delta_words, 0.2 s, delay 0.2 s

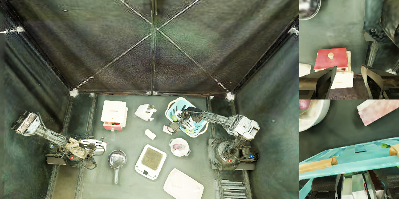R 223 1200 376, -6 99 -13, -61 7 79, 28. L -305 1094 264, -2 86 50, -99 -7 8, 46. Camera 1259, 0 90 43, 100 0 0

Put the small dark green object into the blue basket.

R right 2 down 2 near 2 tipaway 0 open 10 L close 1
